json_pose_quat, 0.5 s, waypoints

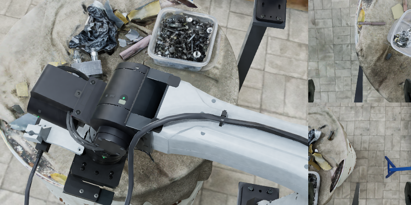R 278 -355 322, 49 0 -87, -1 -100 -1, 98. L 297 269 213, 28 1 -96, -6 -100 -3, 97. Camera 177 428 792, 8 -43 -90, -98 -18 0
{"right": {"position": [0.278, -0.355, 0.322], "rotation": [0.002, -0.967, 0.006, -0.256], "gripper": 0.098}, "left": {"position": [0.297, 0.269, 0.213], "rotation": [0.010, -0.990, 0.032, -0.139], "gripper": 0.097}}

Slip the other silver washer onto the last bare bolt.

{"right": {"position": [0.278, -0.354, 0.322]}, "left": {"position": [0.291, 0.278, 0.225], "rotation": [-0.008, -0.988, 0.063, -0.139], "gripper": 0.098}}
